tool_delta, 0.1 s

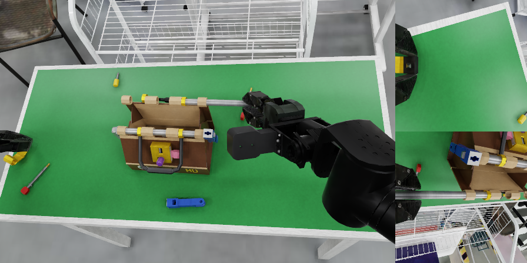R -7 715 385, -44 61 66, 8 -71 70, 14. L -614 844 398, 22 89 40, 89 -1 -46, 27. Camera 915, -15 90 41, 99 16 0

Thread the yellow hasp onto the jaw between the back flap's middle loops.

R500500500500500500486 L522507465502502498473
